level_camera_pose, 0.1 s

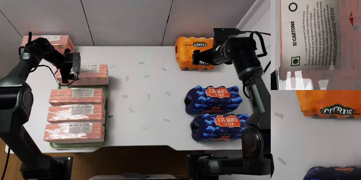R 306 601 405, 0 90 43, 100 -1 1, 100. L -262 739 414, 33 94 9, 6 7 -100, 69. Camera 862, 2 92 40, 100 -2 0
R577650351500590543600499501100 L434685354533594509506507400069

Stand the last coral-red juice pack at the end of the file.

R577650351500590543600499501099 L433687347535594498503497400028
